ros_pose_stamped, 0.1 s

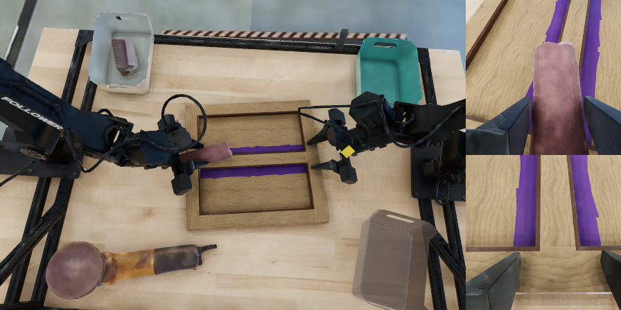R 29 -165 35, -9 71 -70, 99 12 0, 57. L -3 106 75, 26 -73 -63, -94 -34 -1, 38. Camera -276 25 795, 36 1 -93, 6 -100 1
right_pose: {position: {x: 0.0290, y: -0.1648, z: 0.0347}, orientation: {x: -0.613, y: -0.689, z: -0.256, w: 0.291}}
right_gripper: {position: 0.0566}
left_pose: {position: {x: -0.0031, y: 0.1063, z: 0.0749}, orientation: {x: 0.737, y: -0.521, z: 0.352, w: 0.245}}
left_gripper: {position: 0.0383}

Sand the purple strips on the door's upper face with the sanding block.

right_gripper: {position: 0.0555}
left_pose: {position: {x: -0.0253, y: 0.0583, z: 0.0707}, orientation: {x: 0.696, y: -0.577, z: 0.332, w: 0.271}}
left_gripper: {position: 0.0000}
